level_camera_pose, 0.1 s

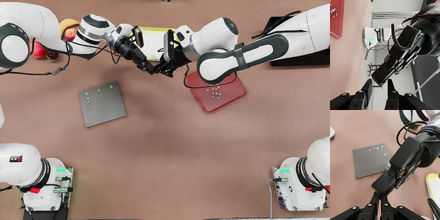R -48 839 491, -71 70 -2, -2 0 100, 8. L -69 840 493, 72 0 -69, 0 -100 0, 30. Camera 1045, -1 94 35, 100 1 0
R488710373429570498498500600008 L483710373572500431500400500030

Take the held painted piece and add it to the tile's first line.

R488710373429571498498500600000 L483710373572500430500400500029
